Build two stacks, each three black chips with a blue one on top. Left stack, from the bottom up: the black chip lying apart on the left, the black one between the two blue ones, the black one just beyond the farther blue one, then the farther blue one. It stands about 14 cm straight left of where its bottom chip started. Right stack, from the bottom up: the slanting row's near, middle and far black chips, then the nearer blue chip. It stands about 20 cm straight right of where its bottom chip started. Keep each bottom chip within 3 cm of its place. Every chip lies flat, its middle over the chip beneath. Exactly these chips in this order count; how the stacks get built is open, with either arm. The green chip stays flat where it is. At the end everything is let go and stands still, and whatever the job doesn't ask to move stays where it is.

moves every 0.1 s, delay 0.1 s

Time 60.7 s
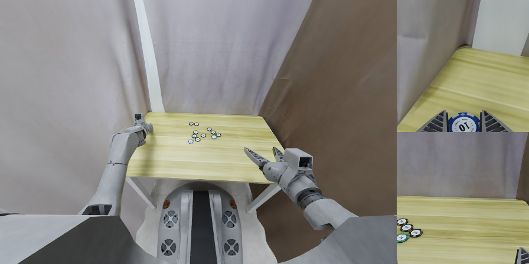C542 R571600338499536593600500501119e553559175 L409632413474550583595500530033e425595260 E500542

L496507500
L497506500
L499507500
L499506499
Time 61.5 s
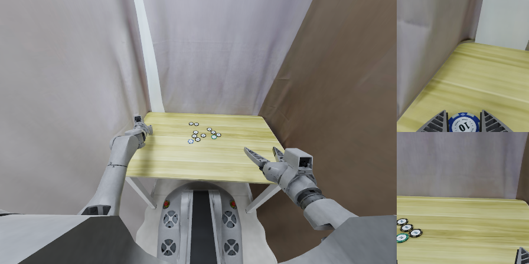C542 R571600338499536593600500501119e553559175 L408635414474550583595499531033e424595259 E500542

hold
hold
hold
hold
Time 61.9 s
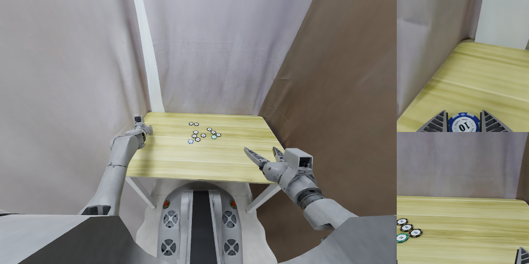C542 R571600338499536593600500501119e553559176 L408636413474550583595500530033e424595259 E500542

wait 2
R496500504499497499460 L500500500500500500520
R492501509499494499460 L500500500500500500520
R485500518498489499460 L500500500500500500513
R480500523497486498477
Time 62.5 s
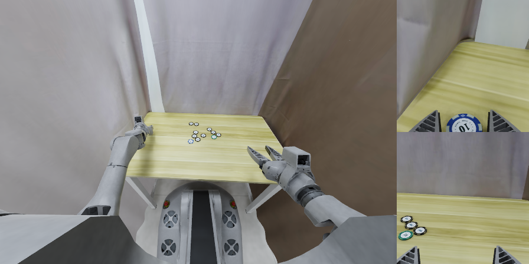C542 R568602340492539592600498510067e558567181 L408636414474550583595500530051e424595259 E500542

R478499530497484497486 L501496498
R477500533498484497500 L501491497
R483499527499488498500 L501492497
R486502527499488498500 L502489491
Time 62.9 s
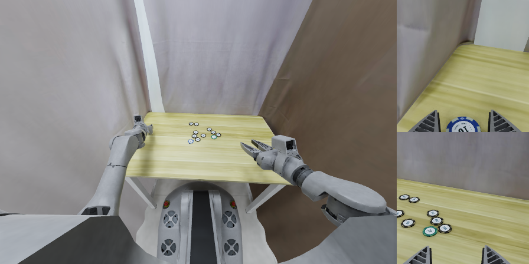C542 R560603351475543587595496529051e572584198 L408633413474549583595500530051e424595258 E500542

R485506531497486498500 L505484484
R489504527498488498500e538520551 L505486486
R491503529499488497500e538512549 L507488482
R489509531498486497500 L508487476
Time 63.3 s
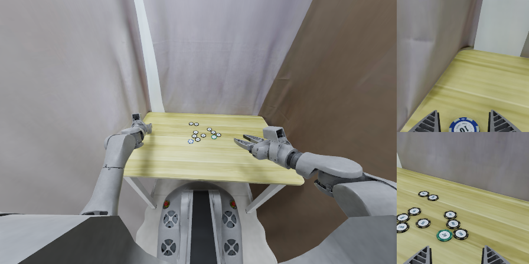C542 R554606360461547579589496546051e585592217 L410627408474549583595500530051e425596255 E500542

R491507527498489497500 L507490479
R492507527498488497500 L506495484
R490512529497485498500 L505497485
R495508528498488498500 L504498488
